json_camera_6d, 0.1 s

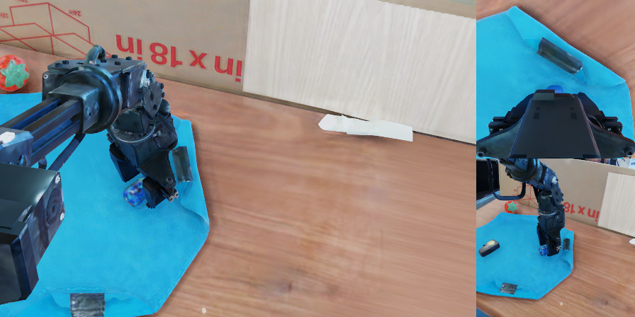R -95 23 658, -1 55 84, 68 61 -39, 33. Camera 589, 0 -54 -84
{"arm": {"position": [-0.095, 0.023, 0.658], "rotation": [0.730, -0.570, 0.377, 0.684, 0.614, -0.395], "gripper": 0.033}}

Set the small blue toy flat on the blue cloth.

{"arm": {"position": [-0.094, 0.021, 0.655], "rotation": [0.729, -0.573, 0.374, 0.684, 0.615, -0.392], "gripper": 0.035}}
